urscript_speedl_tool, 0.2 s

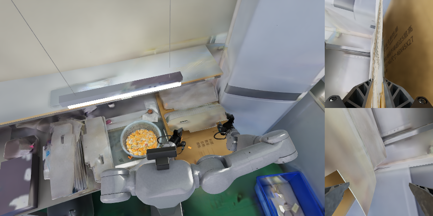R 370 1131 640, -6 38 92, 29 -88 38, 82. L 95 1191 593, 46 23 86, 7 96 -29, 13. Camera 1273, -2 84 54, 100 3 0

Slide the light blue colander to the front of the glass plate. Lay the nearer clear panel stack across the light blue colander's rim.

speedl(in_tool([-0.041, 0.001, -0.047, -0.12, 0.06, -0.35]), a=5) # right
rq_move(2) # right
speedl(in_tool([0.001, -0.002, 0.000, 0.00, 0.00, 0.00]), a=5) # left
rq_move(255) # left
